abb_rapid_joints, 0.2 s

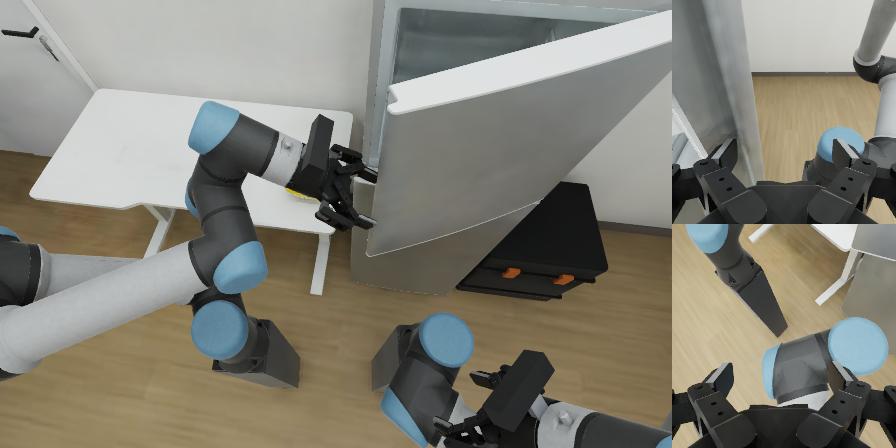R joints -120 -169 109 -58 -90 18, -125 -197 541, 23 40 -89, 69 -71 -14, 85. L joints -245 -129 125 -141 -116 17, 177 -68 608, -8 -86 -51, -100 10 0, 85. Camera -140 -18 1116, 47 2 -88, 4 -100 -1
T_ROB_R: MoveAbsJ [-120.2,-169.1,109.1,-57.7,-90.0,17.7], vmax, fine, tool0;
T_ROB_R: g_MoveTo 84.9;
T_ROB_L: MoveAbsJ [-244.9,-129.3,125.0,-141.4,-115.9,16.8], vmax, fine, tool0;
T_ROB_L: g_MoveTo 85.0;

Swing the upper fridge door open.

T_ROB_L: MoveAbsJ [-252.7,-131.9,126.2,-141.5,-109.2,12.1], vmax, fine, tool0;
